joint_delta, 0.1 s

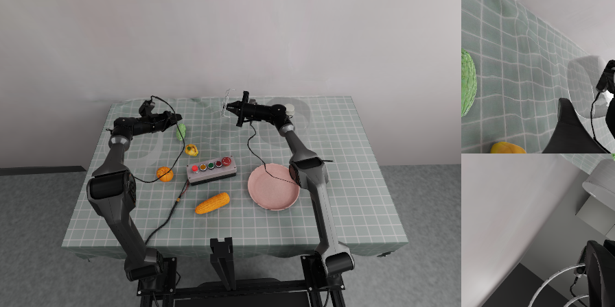R joints 12 147 -136 86 55 53, 574 34 167, 35 93 -12, -82 24 -52, 4. L joints 10 111 -87 -70 55 38, 504 224 183, 59 -65 -48, -11 -65 75, 29. Camera -107 10 884, 54 1 -84, -2 -100 -2

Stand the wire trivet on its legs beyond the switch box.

R500500500500500500496 L470485522460522484501
